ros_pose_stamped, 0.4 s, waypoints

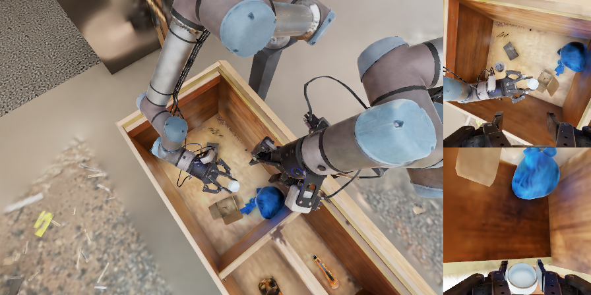R 520 124 333, -47 86 -19, -88 -48 0, 41. L 471 167 624, 29 -25 -92, -27 90 -33, 61. Camera 624 210 1145, -18 -27 -94, -83 56 0
right_pose: {position: {x: 0.5197, y: 0.1239, z: 0.3334}, orientation: {x: -0.663, y: 0.393, z: 0.549, w: 0.324}}
right_gripper: {position: 0.0412}
left_pose: {position: {x: 0.4710, y: 0.1669, z: 0.6242}, orientation: {x: -0.157, y: 0.968, z: -0.151, w: 0.123}}
left_gripper: {position: 0.0607}

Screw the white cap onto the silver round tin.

right_pose: {position: {x: 0.5337, y: 0.0446, z: 0.4549}, orientation: {x: -0.611, y: 0.359, z: 0.609, w: 0.356}}
right_gripper: {position: 0.0017}
left_pose: {position: {x: 0.5135, y: 0.0736, z: 0.5373}, orientation: {x: -0.243, y: 0.946, z: -0.205, w: 0.063}}
left_gripper: {position: 0.0602}
